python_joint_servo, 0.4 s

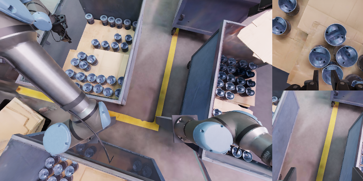R joints -74 -55 -111 -78 84 16, 376 -372 744, 46 1 -89, -2 -100 -2, 87. L joints -60 -134 -85 -50 89 104, 676 538 291, 1 -5 -100, -96 -27 0, 23. Camera 100 -1 961, 22 0 -97, 0 -100 0
right.servo_j([-1.287, -0.960, -1.943, -1.363, 1.463, 0.275])
right.gripper.move(0.087)
left.servo_j([-1.046, -2.339, -1.487, -0.878, 1.546, 1.822])
left.gripper.move(0.023)

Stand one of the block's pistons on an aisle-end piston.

right.gripper.move(0.088)
left.servo_j([-1.066, -2.606, -1.344, -0.741, 1.593, 1.933])
